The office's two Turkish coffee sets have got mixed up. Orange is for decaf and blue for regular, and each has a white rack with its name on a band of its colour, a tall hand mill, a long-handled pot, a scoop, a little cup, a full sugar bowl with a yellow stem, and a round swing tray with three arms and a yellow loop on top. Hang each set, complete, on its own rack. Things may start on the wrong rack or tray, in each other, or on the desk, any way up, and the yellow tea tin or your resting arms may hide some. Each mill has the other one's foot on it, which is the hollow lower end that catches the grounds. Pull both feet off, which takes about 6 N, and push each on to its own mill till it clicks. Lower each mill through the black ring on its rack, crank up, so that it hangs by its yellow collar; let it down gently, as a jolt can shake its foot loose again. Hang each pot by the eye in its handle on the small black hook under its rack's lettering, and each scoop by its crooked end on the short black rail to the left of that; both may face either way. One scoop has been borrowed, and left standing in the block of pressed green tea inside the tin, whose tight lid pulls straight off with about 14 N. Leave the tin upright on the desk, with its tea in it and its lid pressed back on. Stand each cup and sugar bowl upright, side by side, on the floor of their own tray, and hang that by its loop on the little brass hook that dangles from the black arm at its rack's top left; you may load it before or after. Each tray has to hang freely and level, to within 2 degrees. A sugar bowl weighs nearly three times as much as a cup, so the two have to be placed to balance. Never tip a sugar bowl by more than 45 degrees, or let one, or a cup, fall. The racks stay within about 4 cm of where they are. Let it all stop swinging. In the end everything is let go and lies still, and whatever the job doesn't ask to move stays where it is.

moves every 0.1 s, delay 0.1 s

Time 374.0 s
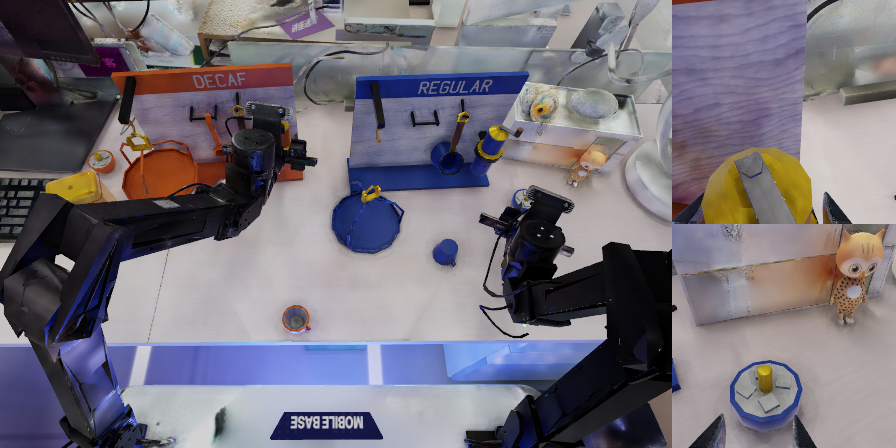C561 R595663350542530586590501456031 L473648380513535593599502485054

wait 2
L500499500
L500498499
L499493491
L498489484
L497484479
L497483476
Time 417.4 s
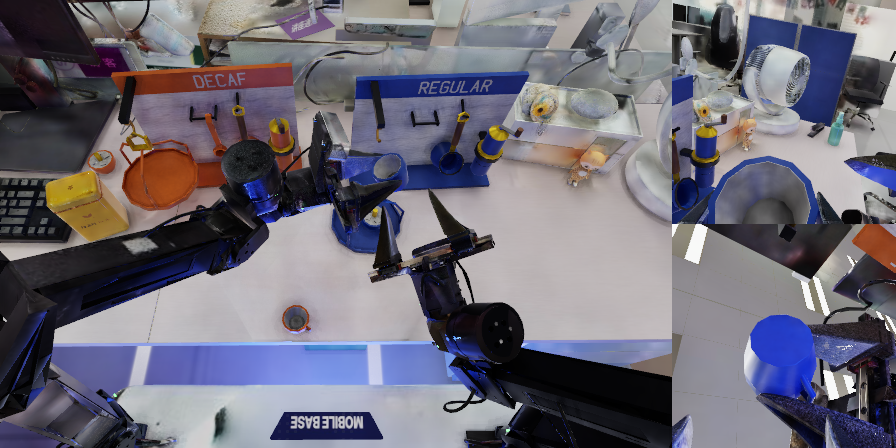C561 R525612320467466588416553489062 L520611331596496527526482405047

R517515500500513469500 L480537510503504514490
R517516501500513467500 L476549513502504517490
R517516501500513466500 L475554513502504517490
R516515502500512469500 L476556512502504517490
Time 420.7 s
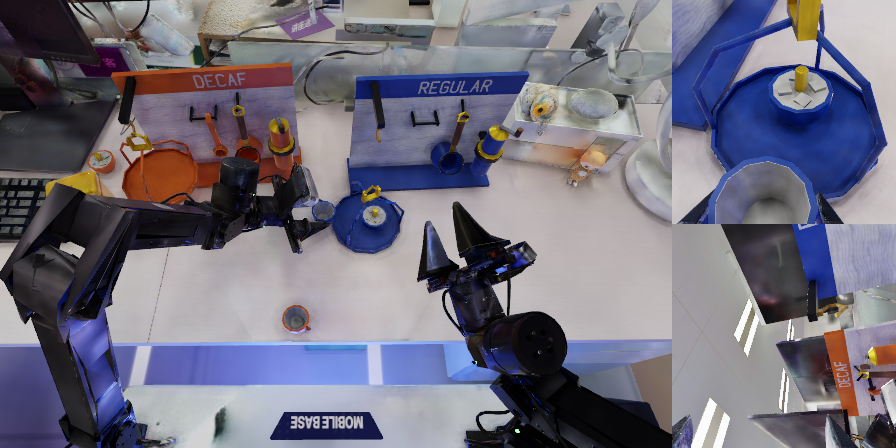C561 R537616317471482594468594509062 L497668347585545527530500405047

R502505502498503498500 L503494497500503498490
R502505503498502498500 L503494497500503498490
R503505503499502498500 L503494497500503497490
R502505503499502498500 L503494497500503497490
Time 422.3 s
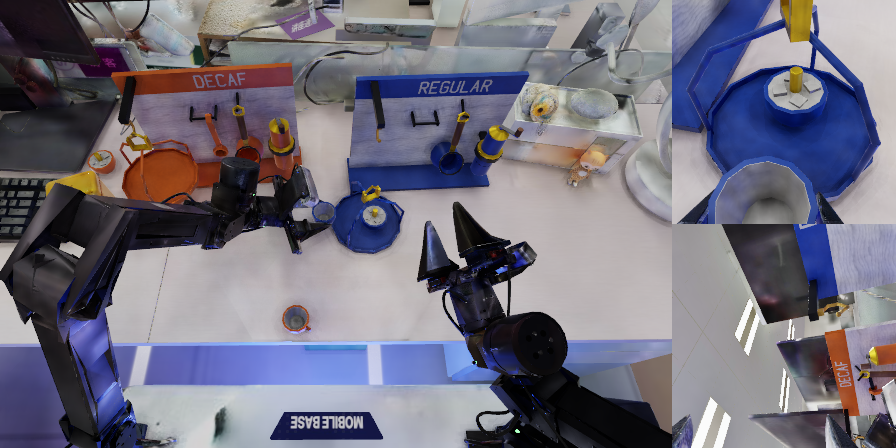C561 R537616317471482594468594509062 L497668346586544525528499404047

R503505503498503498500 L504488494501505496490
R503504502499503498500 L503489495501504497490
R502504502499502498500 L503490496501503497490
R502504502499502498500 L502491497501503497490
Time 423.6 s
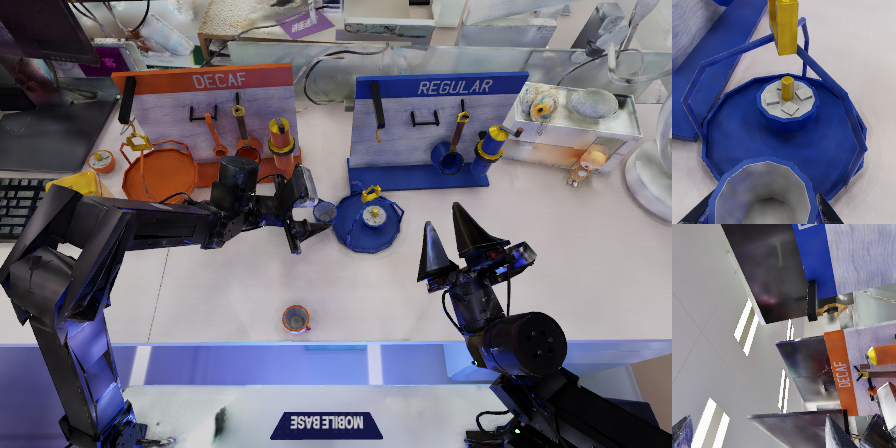C561 R537616317471482594468595508062 L498666345587543523526500403047

R502504502 L502492497500503498490
R502504502499502498500 L503491498500502497490
R503504502499502498500 L503491498501502497490
R503505502498502498500 L502491498501502497490
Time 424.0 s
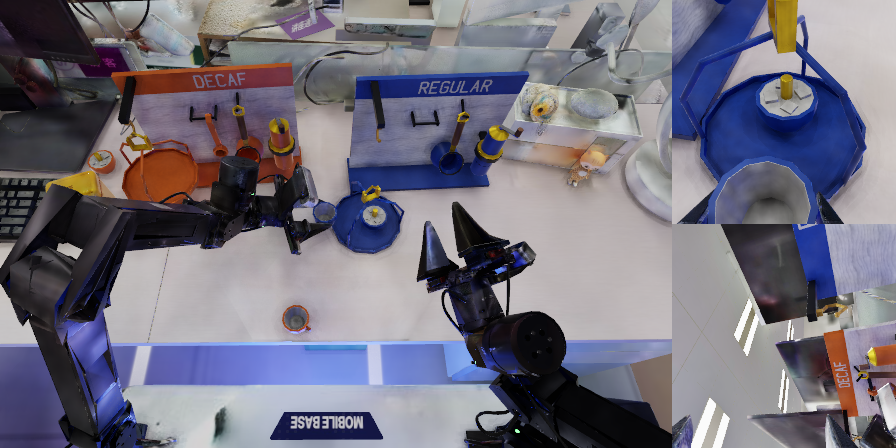C561 R537616317471482594468594509062 L498667345587543523526500403047

R502506502498502498500 L502492497501503498490
R501506503498502498500 L502493497500503498490
R502505503498502498500 L502493497500502498490
R502504502499502498500 L503492497500502497490
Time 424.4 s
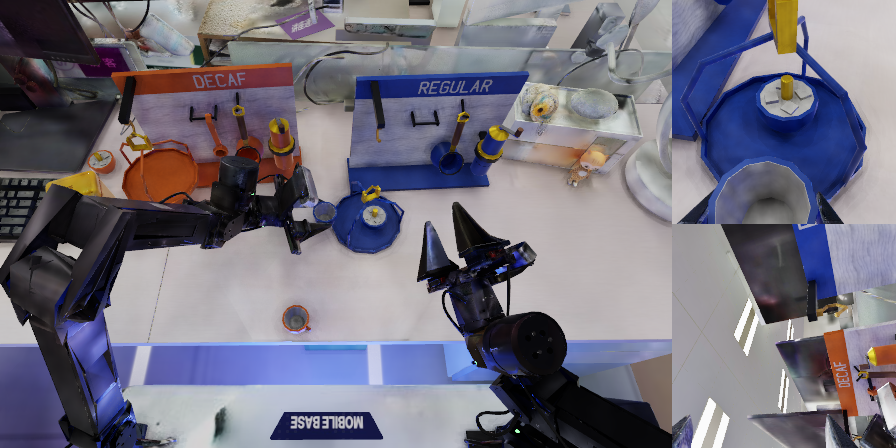C561 R537616317471482594468594508062 L498667345587543523526500403047

R502504502 L503492497501502497490
R502504502 L502492497501503498490
R502504502499502499500 L502492497500503498490
R502504502499502498500 L502492497500503498490
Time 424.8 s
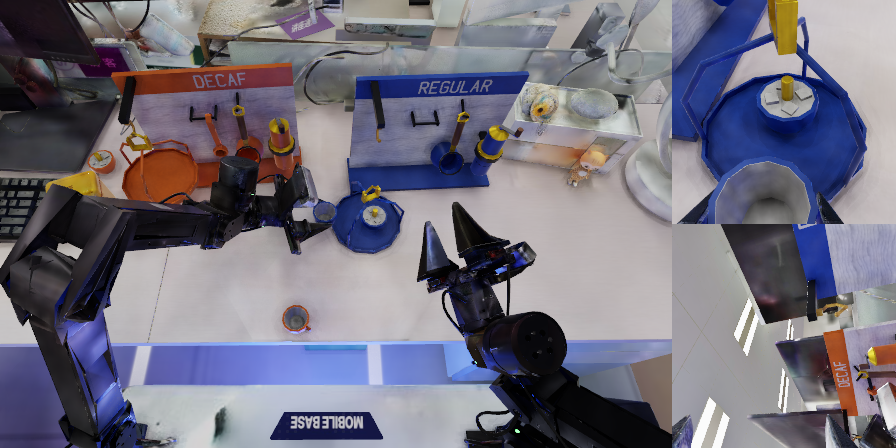C561 R537616317471482594468594509062 L498667345587543523526499403047

R502504502498502498500 L503491498501502497490
R502505502498502498500 L503491497501502497490
R502505502498502498500 L502491498501502497490
R502505503499503498500 L505492498500502498490
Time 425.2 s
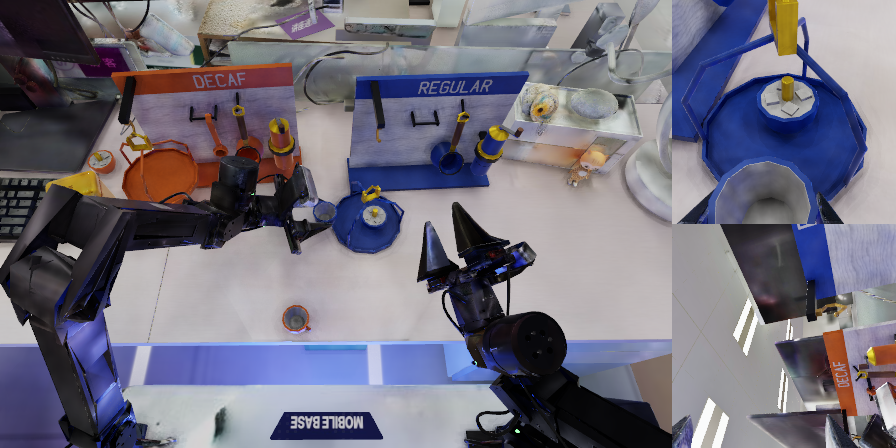C561 R537616317471482594468594508062 L498666345587543523526500403047

R502505503498503498500 L508492499501503498490
R503504502499502499500 L515493502501502498490
R503504502499502498500 L522495504
R502504502499502498500 L525497504
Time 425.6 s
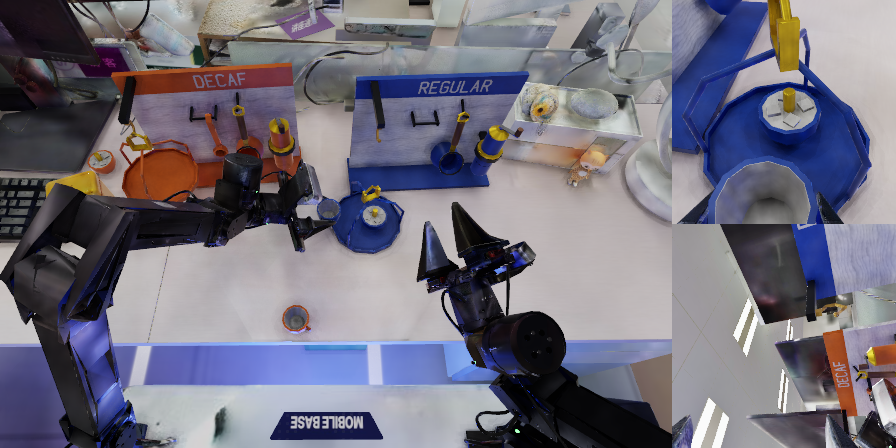C561 R537616317471482594468594508062 L501665346588542523525501403047

R502504502498502498500 L522496505
R502505502498502498500 L515495504
R502505503498502498500 L510497502
R502505503499502498500 L508499501
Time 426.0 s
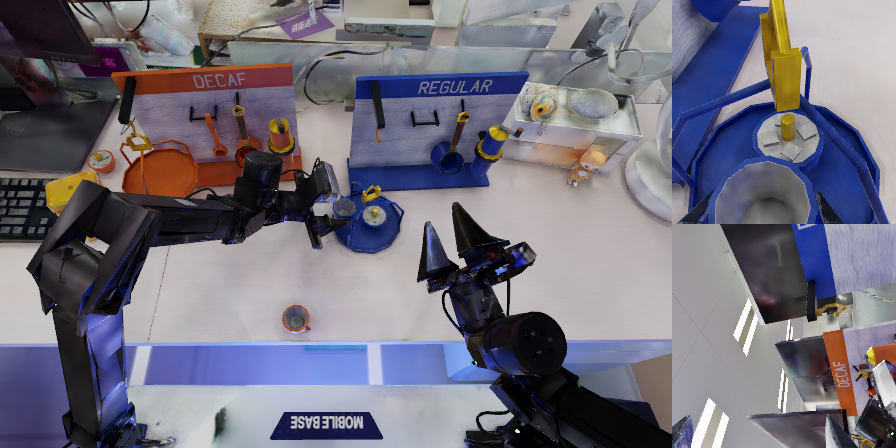C561 R537616317471482594468594508062 L508666348588542523525501403047

R502504502 L506501501
R502503502 L504502500
R502504502498502499500 L503502500
R502505502498502499500 L503502500
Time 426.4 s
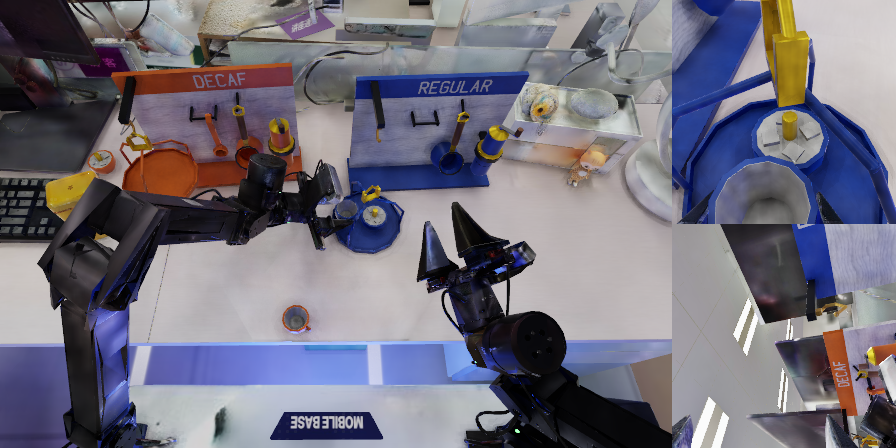C561 R537616317471482594468594508062 L509669348587543523525501403047

R503505502498503498500 L503502499
R503505503499503498500 L503502499
R502505503499503498500 L502501499
R503504502499502498500 L502500498
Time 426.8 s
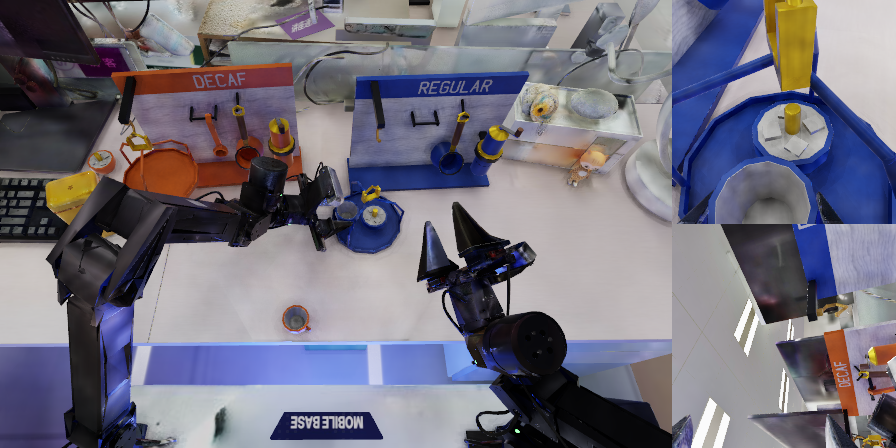C561 R537616317471482594468594509062 L509671349588542523525501403047

R503504502499502498500 L502497498
R502505502498502498500 L502496498
R502506502498502498500 L502496498
R502506502498502498500 L502496498
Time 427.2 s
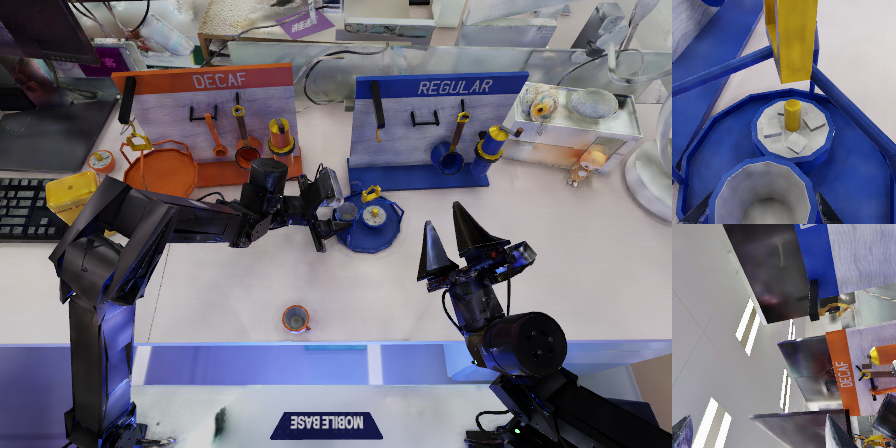C561 R537615317471481594468594509062 L509672349588542524525501403047

R502506502498502498500 L502496498
R502506503498503498500 L502497498
R502506503498503498500 L502497498
R502505502498502498500 L501498498
R503504502499502498500 L501498499
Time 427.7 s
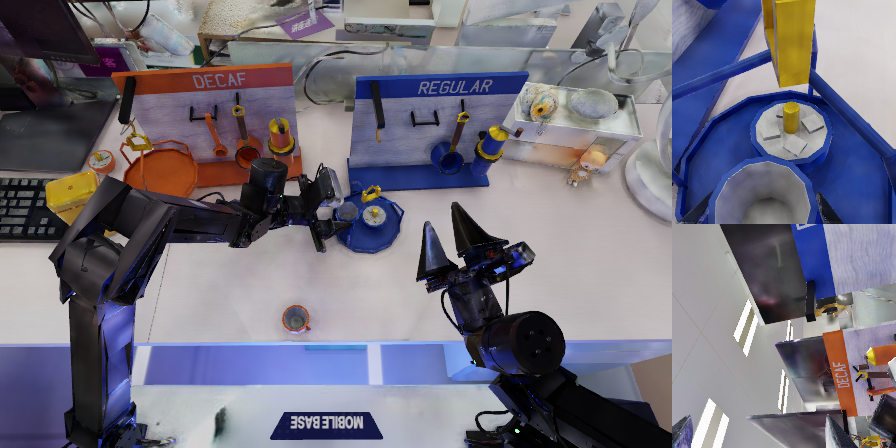C561 R537616317471482594468594509062 L509671349588542523525501403047

R503505502498502498500 L501498499
R502505502498502498500 L501498498
R501506502498502498500 L501498499
R502505503498502498500 L501498499
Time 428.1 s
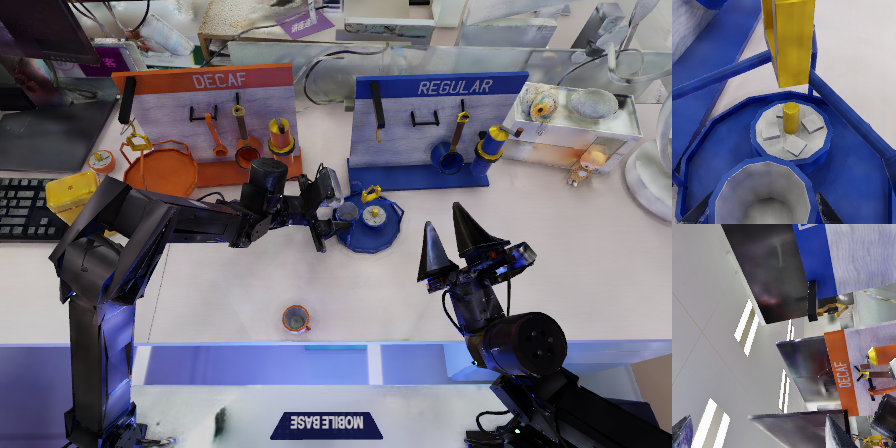C561 R537616317471482594468594509062 L509671349588542523525501403047

R503504503499502498500 L501498499
R502505502499502498500 L501498499
R502505502499502498500 L501498499
R502504502499502498500 L501498499
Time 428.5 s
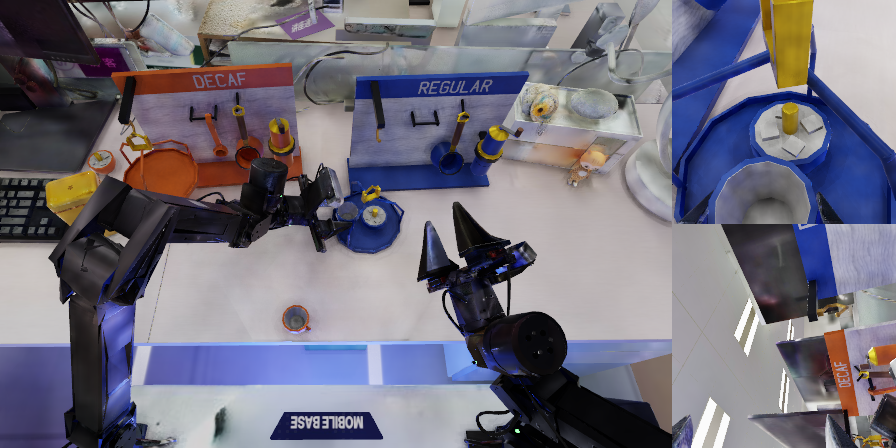C561 R537616317471481594468594509062 L509671348588541523525501403047

R502505502498502498500
R502505502498502498500
R502506503498503498500
R502505503498503498500
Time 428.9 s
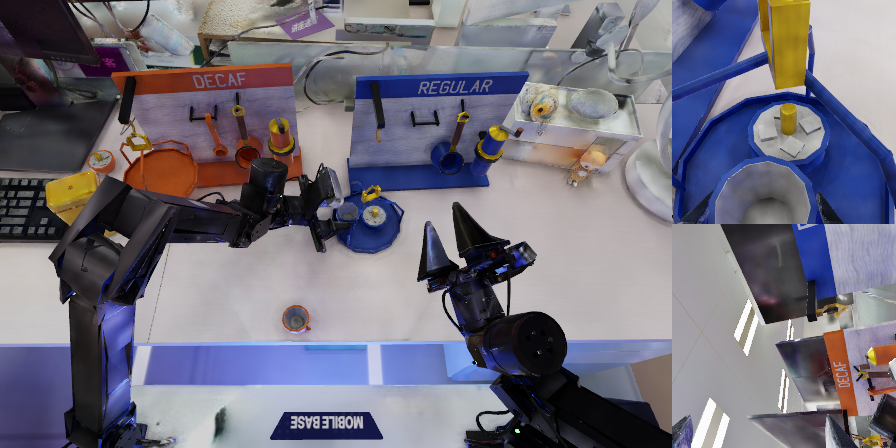C561 R537616317471482594468594508062 L509671348588541522524500403047

R502504502499502498500
R503503502
R503503502499502498500
R502504502499502498500
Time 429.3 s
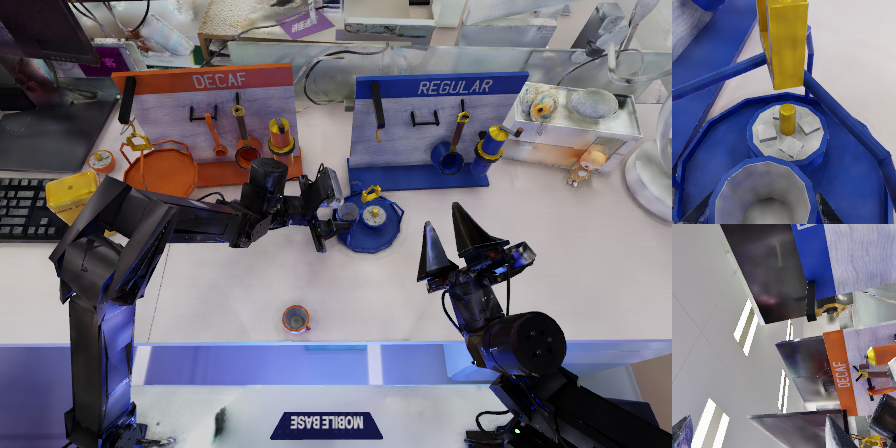C561 R537616317471482594468594508062 L509671348588541522524500403047

R501505502498502498500
R502505502498502498500
R502506503499502496500 L500500500
R500506504500501494500
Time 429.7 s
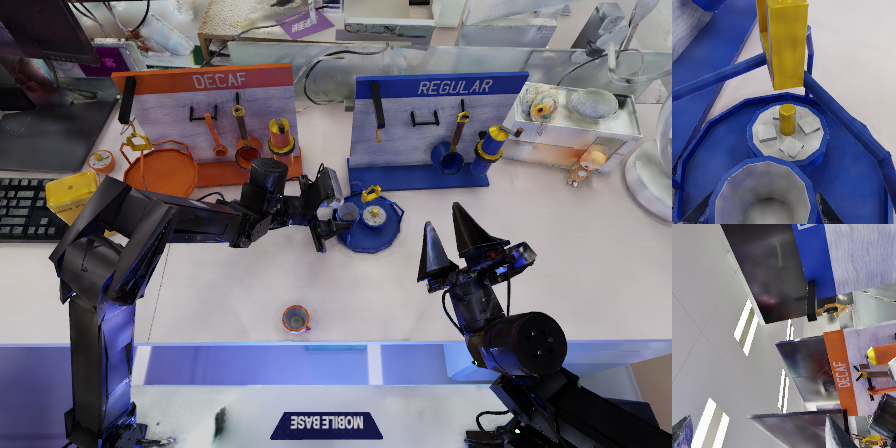C561 R537616317471482594468594508062 L509671348588541522524500403047

R497508506502499487500 L499502500
R495511508503498480500 L499502501
R493515510505497474500 L499503501
R492517512505497470500 L499505501
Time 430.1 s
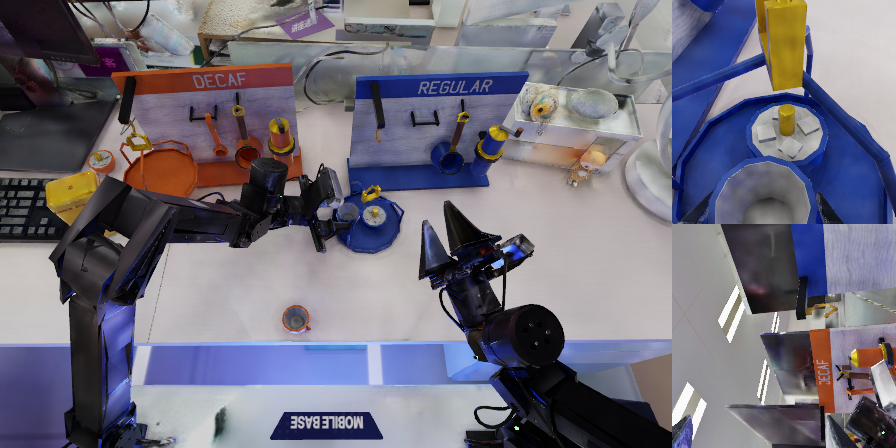C561 R535619320464485592487599511062 L509671348589541522524500403047

R492517512506498469500 L499506502
R492517513506498468500 L498507502
R492519514506498467500 L498506501
R493518514506498468500 L499504501
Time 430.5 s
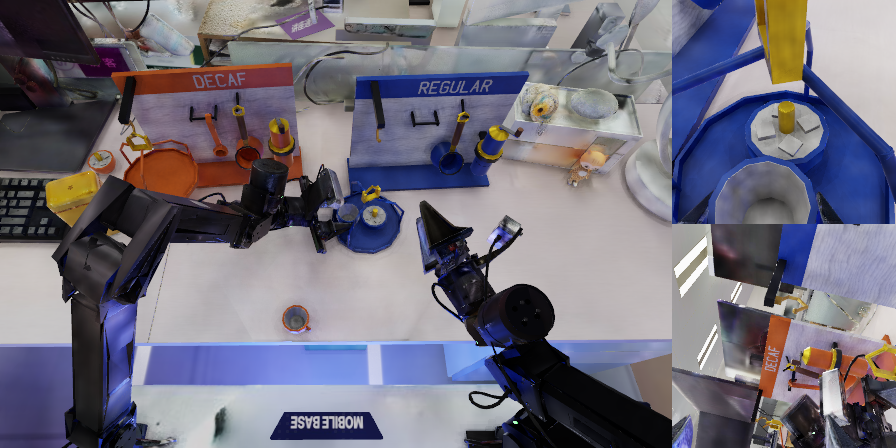C561 R531624324454493589523595519062 L509672348589541522524500403047

R493521514506498467500 L499504501
R494521514506498467500 L498504501
R494521514505498467500 L498504501
R494521514505498467500 L498504501
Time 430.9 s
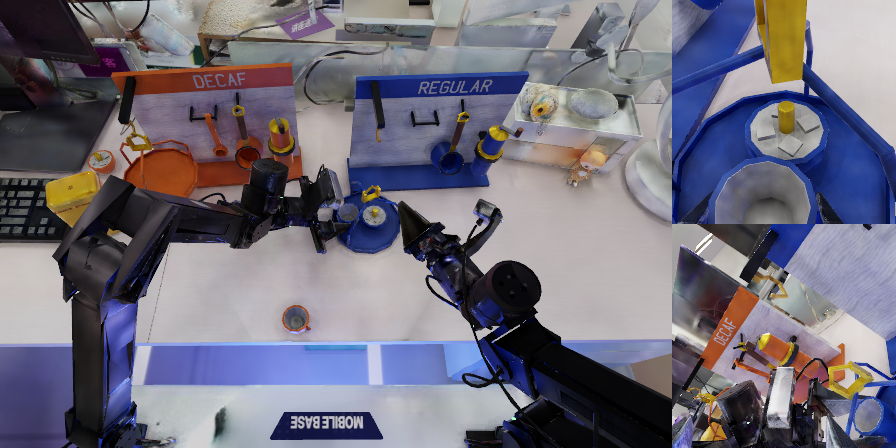C561 R527629328449503586552581527062 L509672348589541522524500403047

R494522514505498467495 L499504501500500500509
R495523514505498467495 L499504501
R496522514506498467500 L498504501500499500514
R496522514506499467500 L498503501500499500510
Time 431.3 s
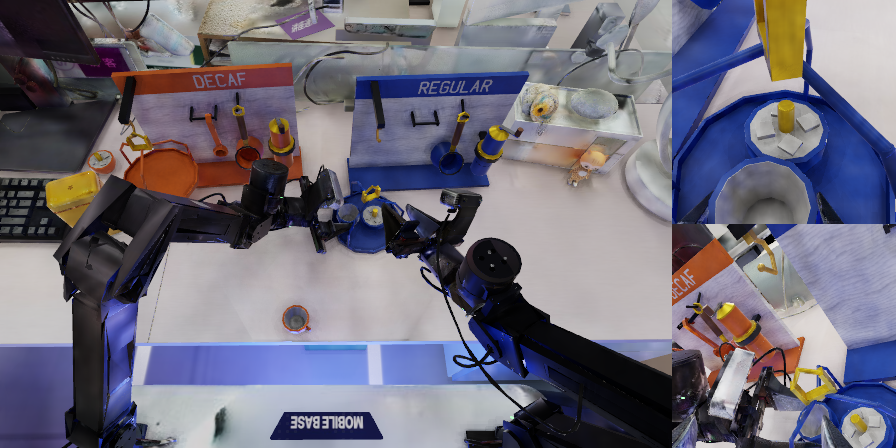C561 R524635332449517584576554536058 L510672348589540522524500403050

R496522514506499467500 L498504501500499501510
R497521514505499467500 L498505500
R499519512504500471500 L496505499
R500517510504500476500 L494504499
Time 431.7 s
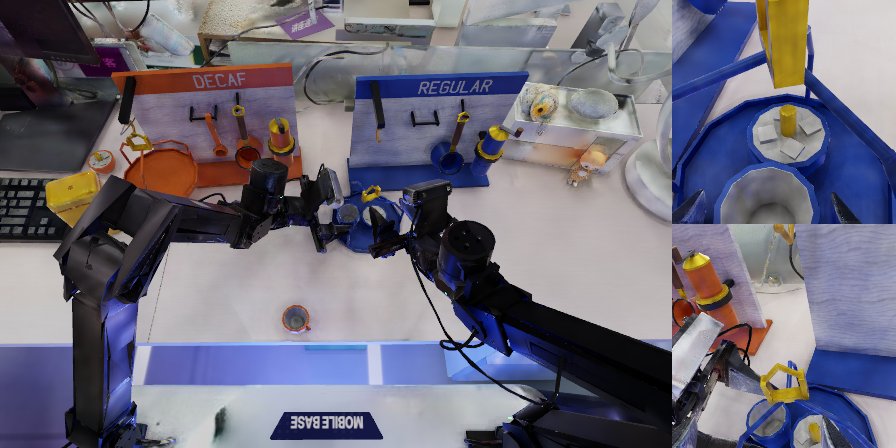C561 R520641337453528584588520543058 L510671348589540522524501403061

R502513507502501484500 L487498497
R503508504501501490500 L481493496
R504505503500502494500 L478489495
R504505502499502496500 L477490493
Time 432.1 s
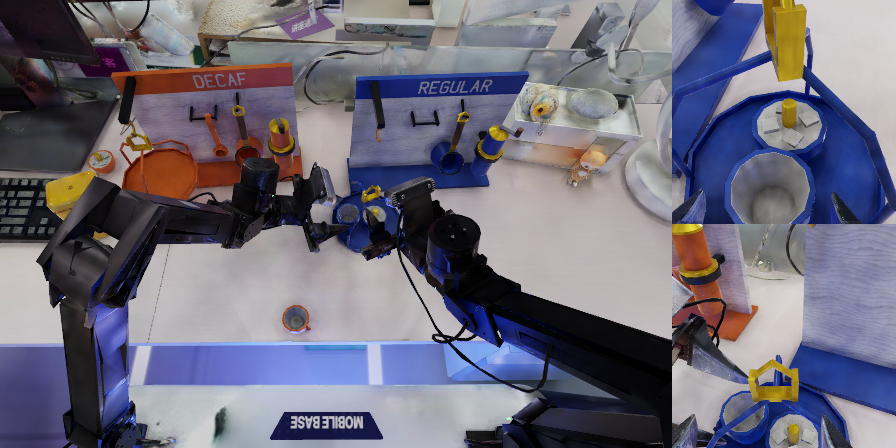C561 R519644338456533584589504545058 L505669348589540523525501403061

R504505502499502497500 L482495493
R504505501499502497500 L488499495
R504504501500502497500 L494504497
R504504502500502497500 L497504498
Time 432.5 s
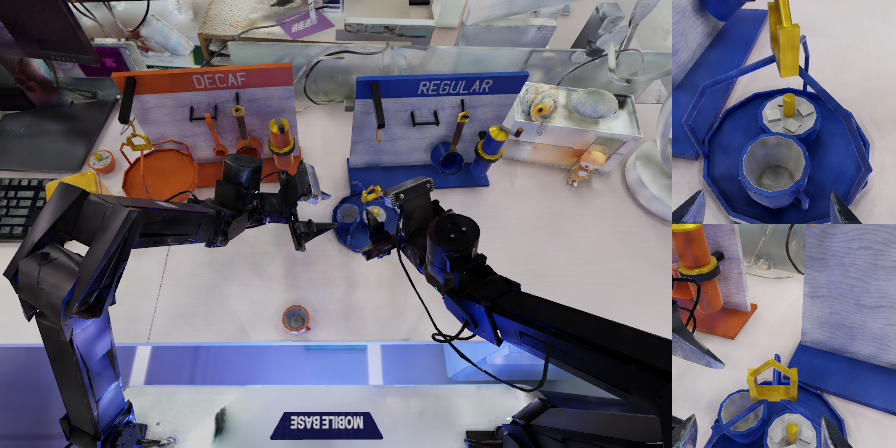C561 R519644338456533584589503545058 L500665346589540523524501403061

R503504502499502498500 L497504499
R504504502499502498500 L497504499
R504504501499502498500 L497504499
R504504501499502498500 L497504499
R504504501499502498500 L498504499
